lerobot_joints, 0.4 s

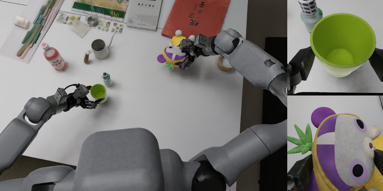R joints -116 -33 64 90 62 -4 -41, 552 -230 125, 28 53 -80, 96 -22 18, 83. L joints 60 -18 -13 -124 -48 31 27, 400 147 95, 41 -66 -64, -85 -53 0, 70. Camera 22 -45 1159, 31 -1 -95, -7 -100 -1
{"right_j1.pos": -116.3, "right_j2.pos": -33.0, "right_j3.pos": 63.5, "right_j4.pos": 89.5, "right_j5.pos": 62.0, "right_j6.pos": -4.3, "right_j7.pos": -40.5, "right_grip.pos": 94, "left_j1.pos": 60.0, "left_j2.pos": -18.1, "left_j3.pos": -13.4, "left_j4.pos": -123.6, "left_j5.pos": -47.9, "left_j6.pos": 30.7, "left_j7.pos": 27.4, "left_grip.pos": 80}

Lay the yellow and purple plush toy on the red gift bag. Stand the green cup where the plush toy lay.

{"right_j1.pos": -124.0, "right_j2.pos": -39.3, "right_j3.pos": 68.4, "right_j4.pos": 75.0, "right_j5.pos": 75.3, "right_j6.pos": -14.3, "right_j7.pos": -32.1, "right_grip.pos": 48, "left_j1.pos": 30.3, "left_j2.pos": -34.9, "left_j3.pos": 16.0, "left_j4.pos": -123.5, "left_j5.pos": -45.6, "left_j6.pos": 41.7, "left_j7.pos": 20.2, "left_grip.pos": 32}
